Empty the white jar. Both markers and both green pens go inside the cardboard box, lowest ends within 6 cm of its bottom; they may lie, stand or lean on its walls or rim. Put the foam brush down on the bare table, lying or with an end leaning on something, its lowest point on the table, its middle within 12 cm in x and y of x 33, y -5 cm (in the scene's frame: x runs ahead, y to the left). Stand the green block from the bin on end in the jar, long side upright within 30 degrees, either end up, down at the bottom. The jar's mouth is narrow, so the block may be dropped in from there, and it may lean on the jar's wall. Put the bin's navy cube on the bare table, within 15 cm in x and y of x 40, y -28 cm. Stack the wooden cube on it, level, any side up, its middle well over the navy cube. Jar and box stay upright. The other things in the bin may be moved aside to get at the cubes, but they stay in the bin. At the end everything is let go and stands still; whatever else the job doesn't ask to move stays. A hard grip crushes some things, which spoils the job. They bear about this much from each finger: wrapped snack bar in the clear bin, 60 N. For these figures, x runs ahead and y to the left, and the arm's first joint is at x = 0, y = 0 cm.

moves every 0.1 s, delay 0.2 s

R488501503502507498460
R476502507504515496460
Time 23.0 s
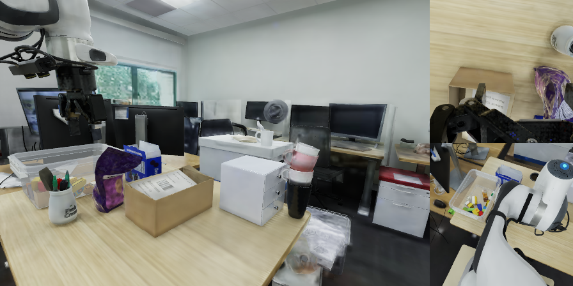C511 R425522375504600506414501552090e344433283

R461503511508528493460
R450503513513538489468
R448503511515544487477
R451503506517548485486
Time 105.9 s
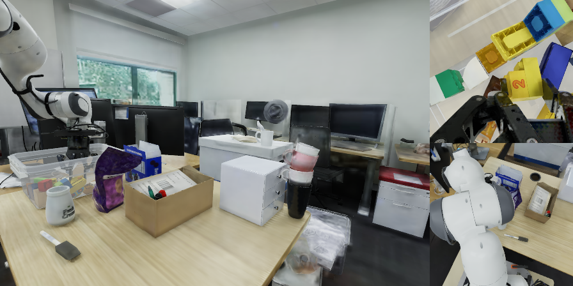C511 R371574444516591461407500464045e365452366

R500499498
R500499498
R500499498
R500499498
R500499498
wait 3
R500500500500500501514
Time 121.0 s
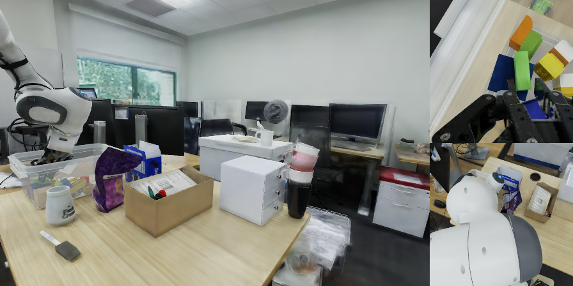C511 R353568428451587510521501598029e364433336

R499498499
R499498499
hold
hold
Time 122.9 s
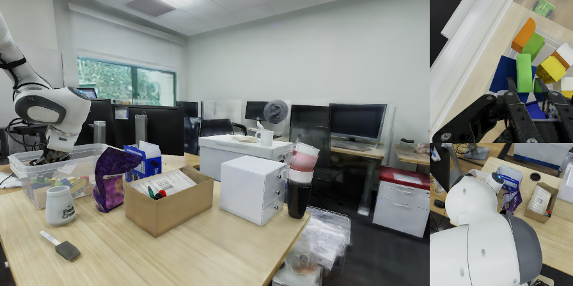C511 R352569428451587509517499598023e363433336

R500501504500500500480
R500501504500500500485
R500501503500500500485
R500501502500500500485
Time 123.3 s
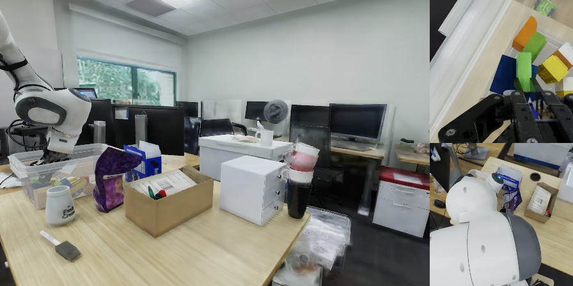C511 R352569428451587509517500598016e364433337

hold
hold
hold
hold
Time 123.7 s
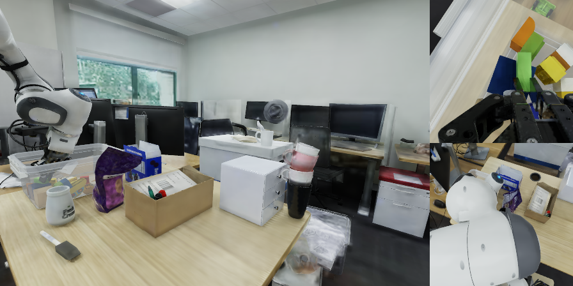C511 R352569429451586509517500599016e364433337

R502488500
R503476502
R511460495502497499490
R518446486504495498490
R527437474515483492490
R533434464526472486490
R533439455536462482490
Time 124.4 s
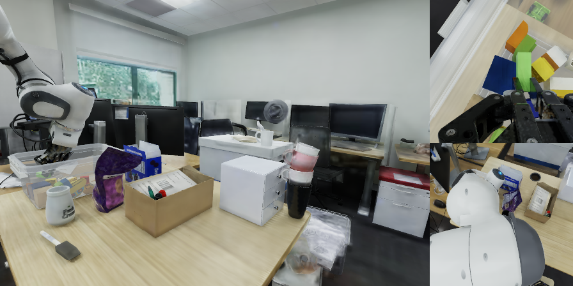C511 R356560430451587511512494599016e363431330

R532446450541457479490
R531455450543455477490
R530462451544455476490
R528468454544455477490
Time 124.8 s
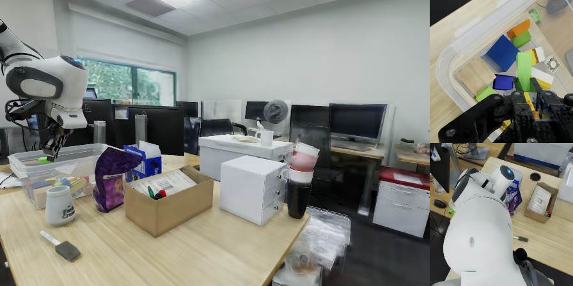C511 R365546424458587523475464590016e362428312

R524472457544456478490
R521476460544457480490
R518478462543458481490
R515483464542459483490
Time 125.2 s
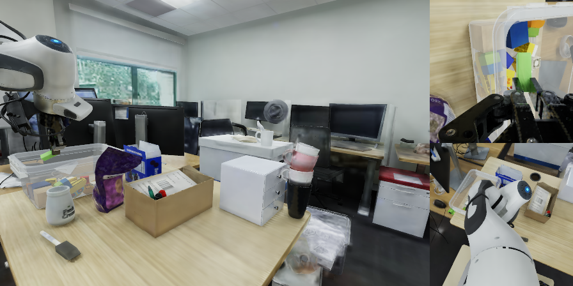C511 R377537412462582543428444541016e363430287

R514486466541460483490
R512493467538461484490e522526451
R510498468536461485490e523523462
R508507471533463486490
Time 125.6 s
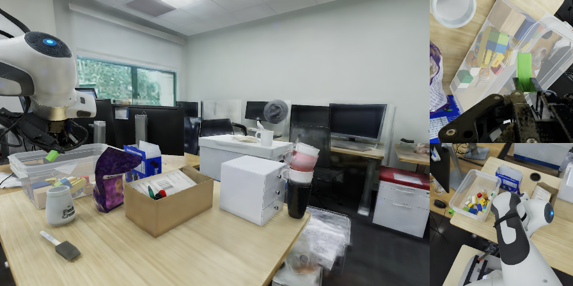C511 R386534404457571556413451495016e367435273

R507514474531465486490
R504521480528467487490
R502525485526469488490
R500526491521474490490
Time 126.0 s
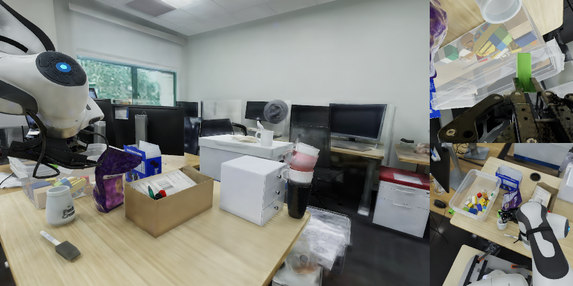C511 R392536396447559561416473453016e374439267

R498527494516478492490
R496523496511483494490
R494520497508486496490
R493513497505489497490
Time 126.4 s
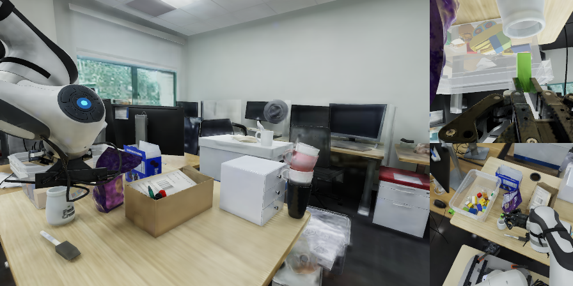C511 R394544393439551561428495431016e385441269

R493507497503492499490e510499509
R492503497501494500490e505500505
R492502496501495501490
R492502497501496501490
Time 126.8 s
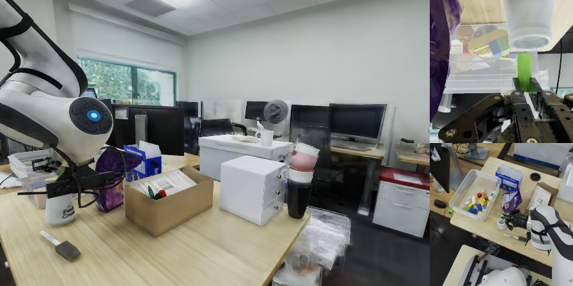C511 R394547393437551559431500427016e388441272

R491501497501496501490
R493501498500497501490
R495501498
R497501499
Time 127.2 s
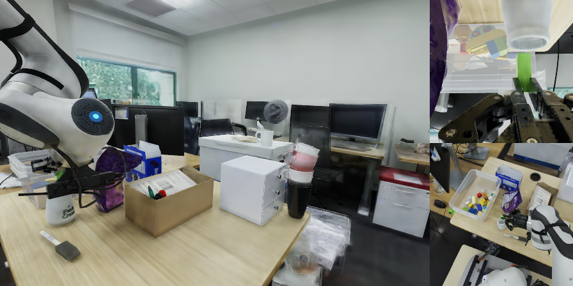C511 R393547393436551558433500426016e388440273

hold
hold
hold
hold
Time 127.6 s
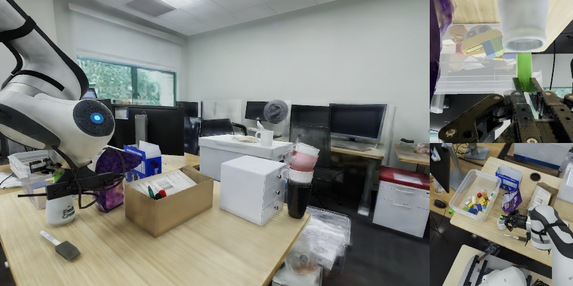C511 R392548392435551557434500425016e389441273

R500506500
R499513500
R499519501
R500522501501500499490
R502521502
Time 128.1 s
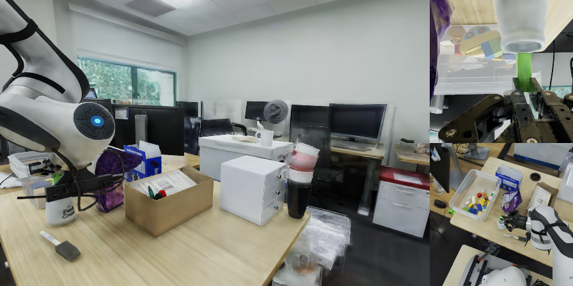C511 R391549392434549556435499424016e391441274

R504519503500501497490
R504515504500502497490
R505512504500502497490
R505509504500503497490
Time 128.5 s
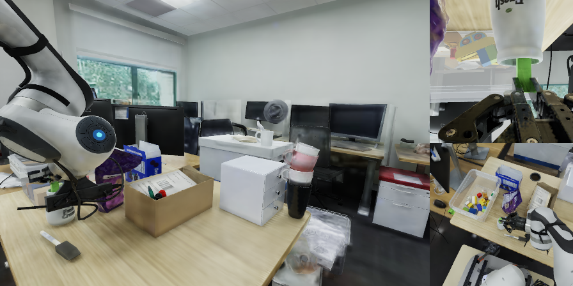C511 R390554391433549556436499423016e395442276

R505507504500503498490
R505506503500503498490e497494511
R504505503500503498490e496493511
R504505503500503498490
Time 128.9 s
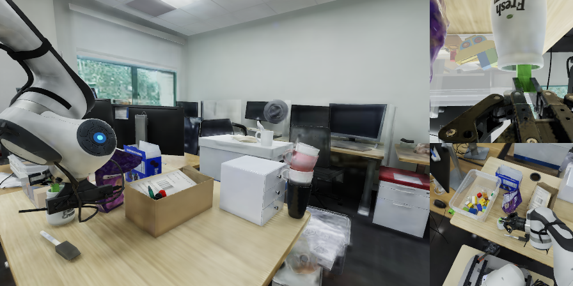C511 R391555391433549556436499423016e396442277

R503505503499502498490
R501504502
R500502502
R500500501500500499514
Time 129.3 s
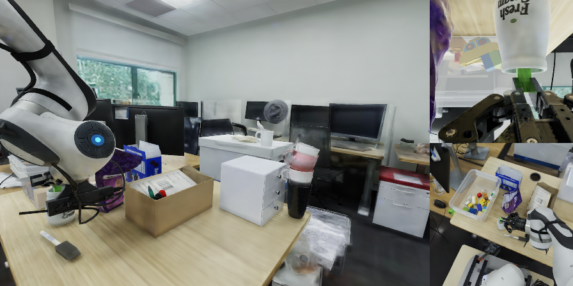C511 R392556392434549557434500425016e395441279

R500499501500500499511
R500498500501500500511
R500498500
Re498499501
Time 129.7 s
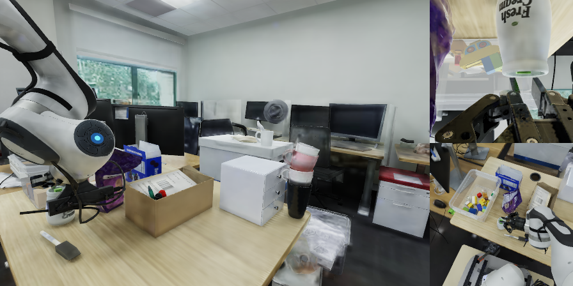C511 R392556392435551557435500424025e395440280

Re498499501
hold
hold
R499499498
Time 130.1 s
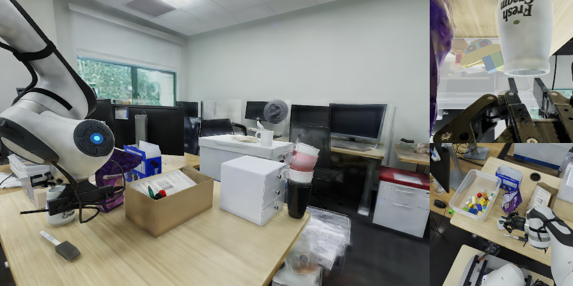C511 R392556393435550557434501425027e395440280

R499499498
R498499499
R497499499
R497499499
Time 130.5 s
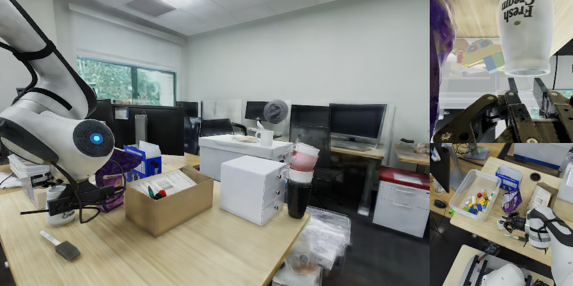C511 R392556392436550558434501425027e394440280

hold
hold
hold
hold
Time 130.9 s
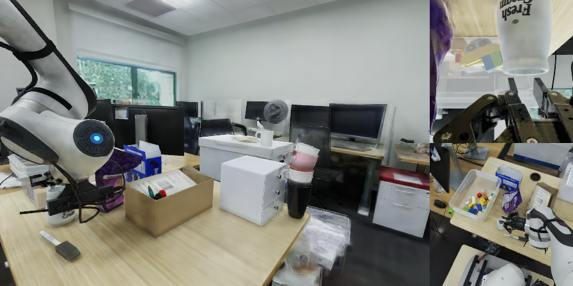C511 R392556392435550557434501425027e394440281

R501493500
R501487499
R498479502497503500500
R495475505494505500500
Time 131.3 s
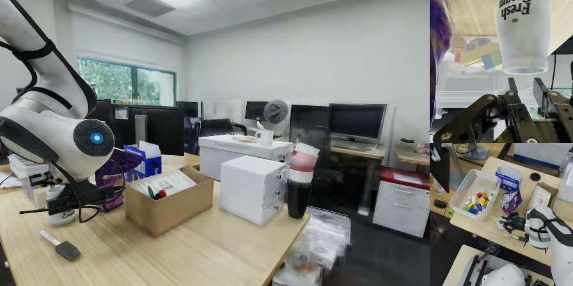C511 R392555392435550557435502424027e392439280

R488473511489509499500
R482473517487512499500
R479476522484516498500
R478478525483518497500
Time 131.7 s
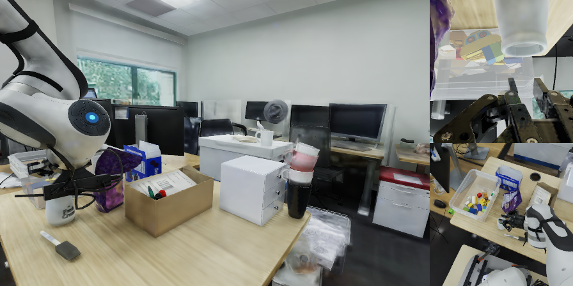C511 R390549394437554556432497426027e386437278

R477481526482521497500
R478483527481522496500
R478486527480523495500
R479487527480524495500
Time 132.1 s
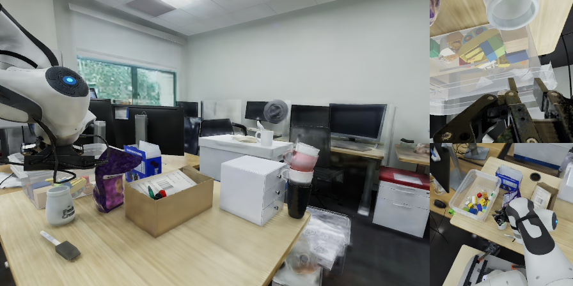C511 R382543400446566552423486438027e377435276

R480491528479525495500
R482495528478526494500e466487529
R484499530476526493533e466486539
R485501533475526492533
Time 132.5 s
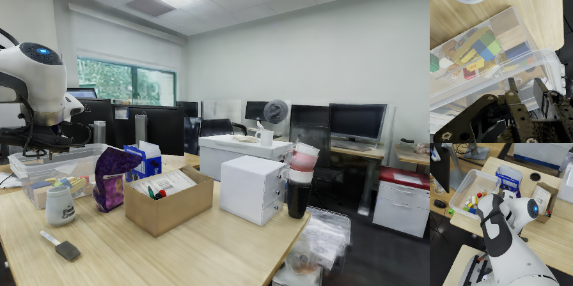C511 R371541408460580545411476462027e368432281

R484504537474527492530
R482507539473527492522
R480512540472528493513
R479516541471528493500
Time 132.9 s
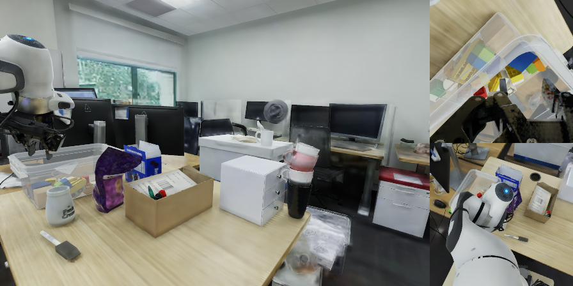C511 R363543414474592529403476491055e359429293

R479524540471529493500
R480530540472528493500
R484538537474527493500
R487543533476525493500
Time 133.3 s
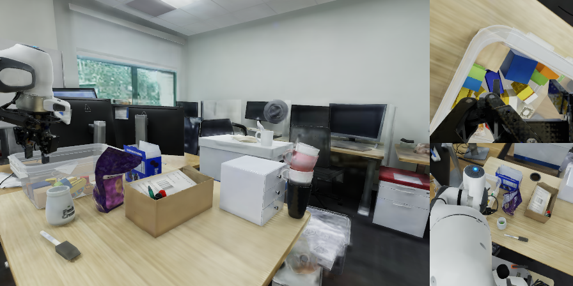C511 R354551420484599504404484523060e357428314

R493542527481520494500
R498539522486516494500
R501529518493511495500
R502520514497507495500
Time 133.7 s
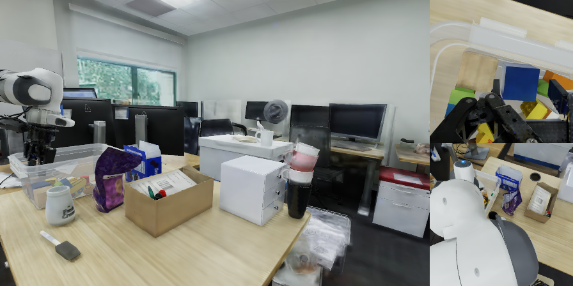C511 R350564423486598485410494542060e361432333

R502510512501504495500
R503504513503502495500
R504498514504502495500
R504496515505502494500
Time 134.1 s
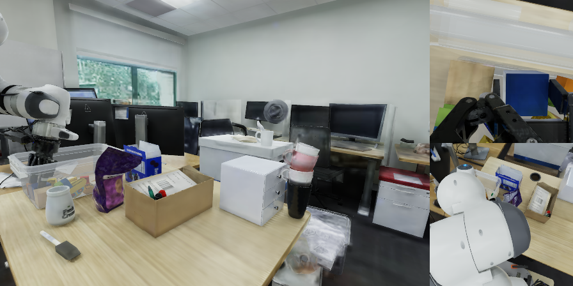C511 R349574423485596478412497548060e363436343

R505495514505502494500
R505495514505502494500
R505495514505501495500
R505495514505501495500
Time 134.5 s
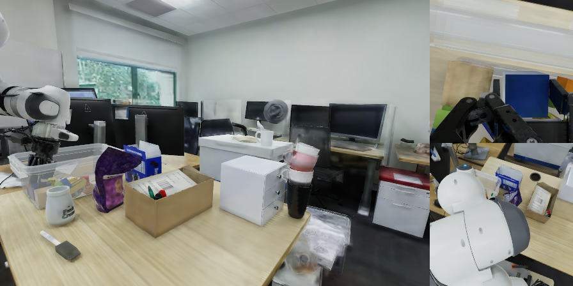C511 R348574423485596477412498548060e363436344

R503495512504501496500
R502495509503501497500
R502496505
R502497502
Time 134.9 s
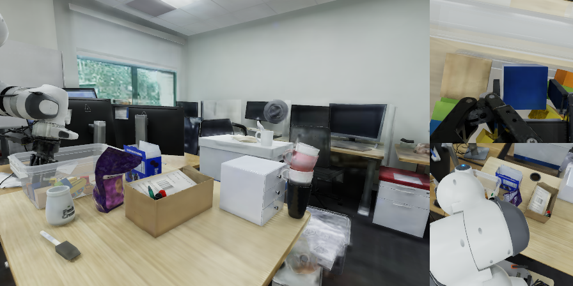C511 R349574426488597481412499548060e363436344

R503498500
R502498499
R501498498
R500498498
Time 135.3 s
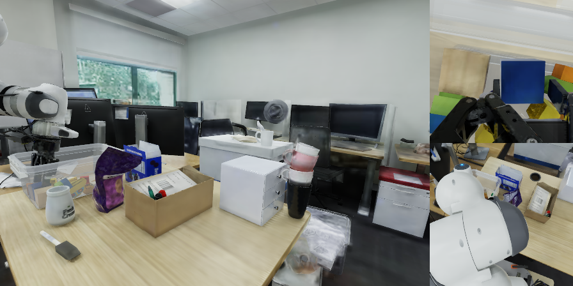C511 R349573427489598482413500549060e362436344

R499498498
R500499498
R500500497
R500500497
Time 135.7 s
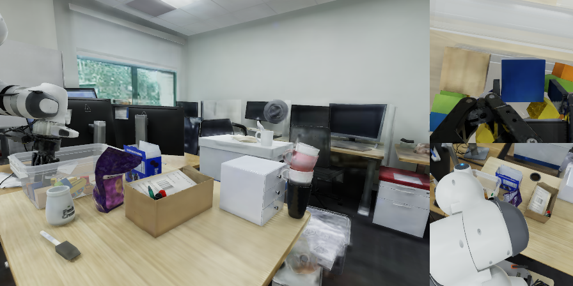C511 R350573427490598482413500549060e362436344

R500500497
R500500497
R500500497
R500500498
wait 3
R500503499
R499507498
R499508498
R499509499
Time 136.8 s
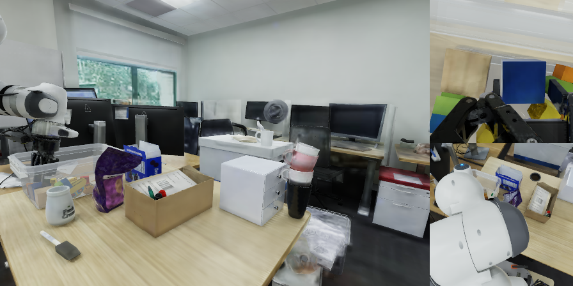C511 R350573427490598482413500549060e362436343

R499508501
R499507503
R499506504
R499505505
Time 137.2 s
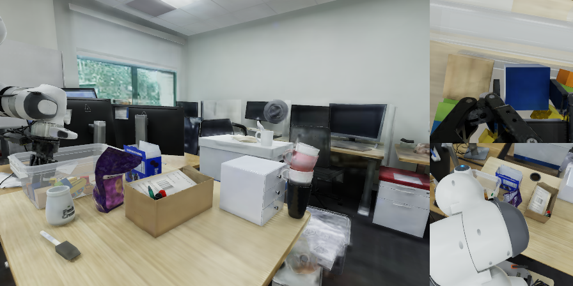C511 R350574425490598481413500549060e362436343

R499505506501500500495
R499505505501500500495
R499505504500500500460
R500504503500500500460
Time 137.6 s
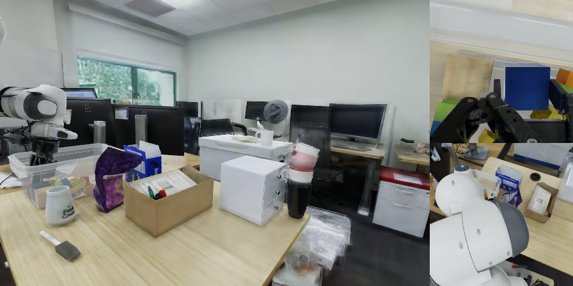C511 R349574425490598481413500549057e362436343

R500503502500500500460
R500502502500500500460
R500502502500500500460
R500502502500500500460
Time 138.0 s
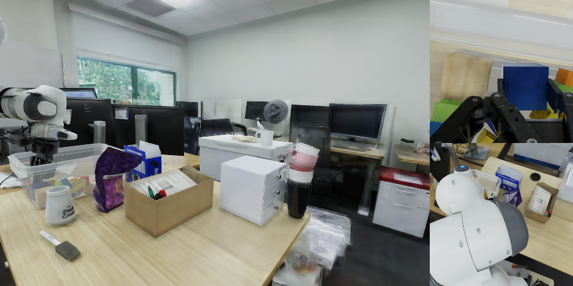C511 R349575425490598482413500549051e362436344

R500502502
R500502502
R500502502
R500502502
R500487503
R500473503
R501455504
R501439502
R505418498
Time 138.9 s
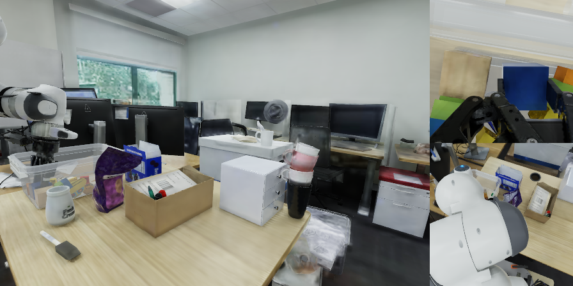C511 R349573427490598483413500549051e362436343

R509405495498501501490
R520398489498502501490
R528397485499503502490
R541405478499503503490
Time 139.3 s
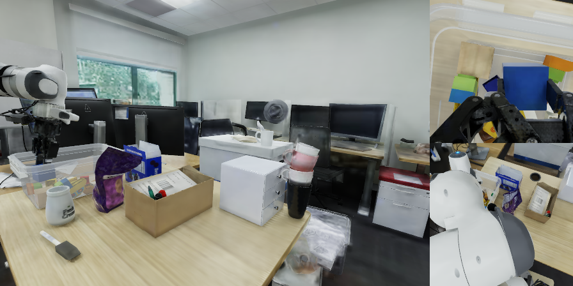C511 R353551429492598483413501549051e361432332

R550413472499503503490
R559426464498503504490
R565435460498503504490
R570448454498502503490
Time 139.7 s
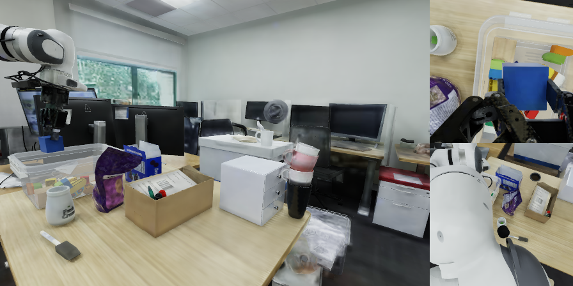C511 R368526424491598484415501552051e360428319

R572457450498502502490
R574469444
R573477440498502501490
R571489435
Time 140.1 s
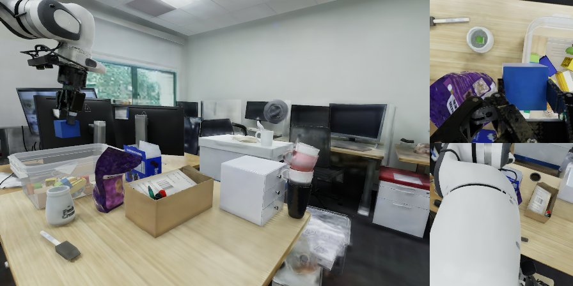C511 R392514412489598484417500555051e361428311

R569498431498502501490
R564509429499502501490
R561516428499502501490
R556526430
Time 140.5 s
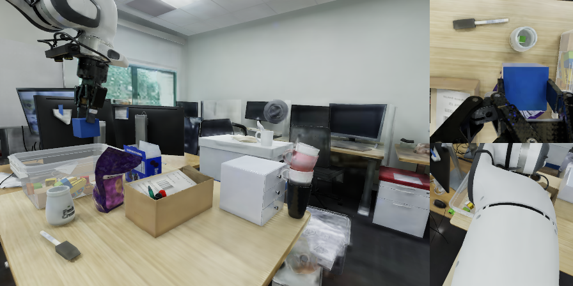C511 R416513395488598483419500558051e362427305

R554534432500502500490
R548545436
R543553439501502499490
R536563445
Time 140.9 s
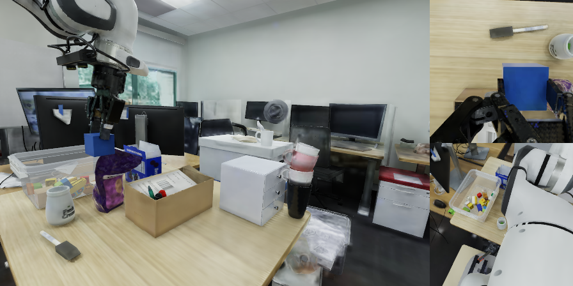C511 R435523375486598483421500561051e363428302

R532571450500501499490
R524579459
R519584467499501500490
R513577478
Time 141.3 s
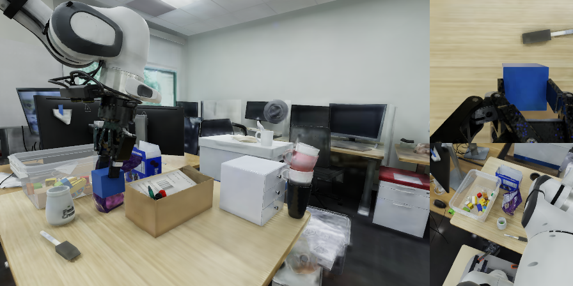C511 R446543359487598484422500563051e367428305

R509569486
R505554494
R503542499
R502529501
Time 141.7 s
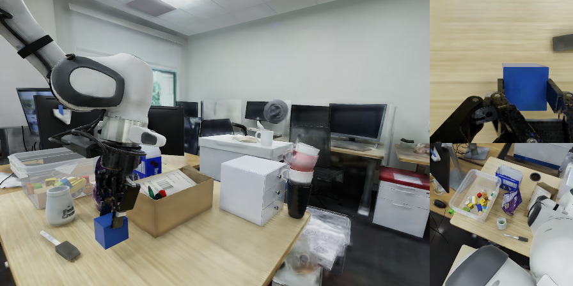C511 R449566353488598482422502563051e375429314

R501520502502501501490
R500510503503501501490
R500503503503501501490
R499499503503501501490
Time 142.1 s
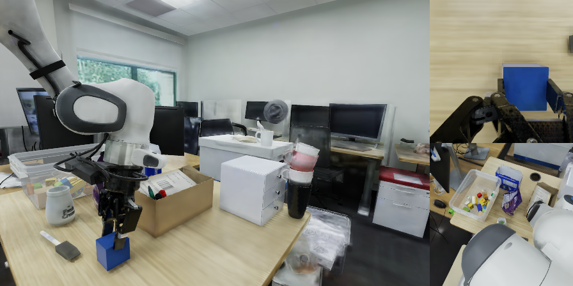C511 R449574352488597481422502562051e380431320

R499498503503501501490
R499498503503502501490
R498498503503502502490
R499498501
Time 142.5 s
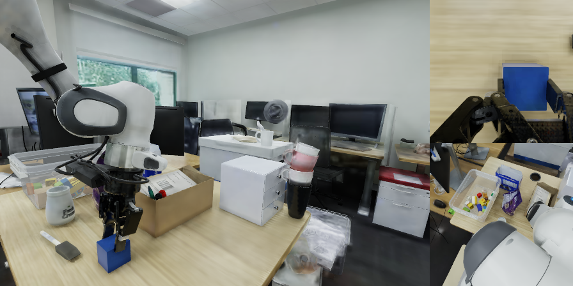C511 R449575353488598481422502562051e380431321

R499498500
R500498500
R499498501
R499498502
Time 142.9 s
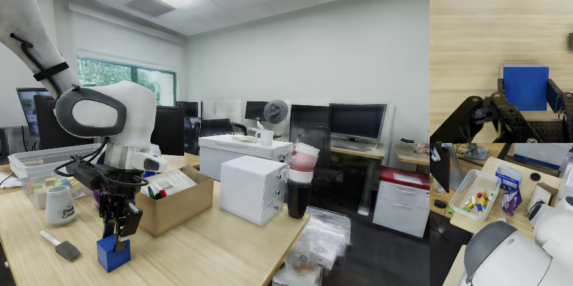C511 R449575353486598484423500564051e380431321

R499498502
R499498501
R500498501
R500498500
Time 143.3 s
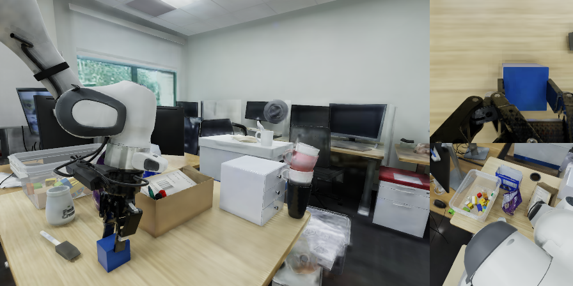C511 R449575353486598484423499563051e380431320

hold
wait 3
R499500499499500500516
R499500499499500500516
R499499499499500500516
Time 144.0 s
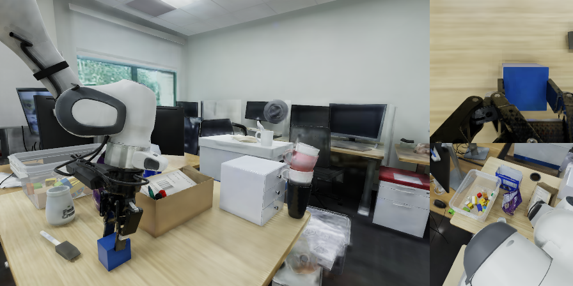C511 R449574353486598484423499563051e380431320

R499499499499500500510
R500487500
R501475500
R497468505
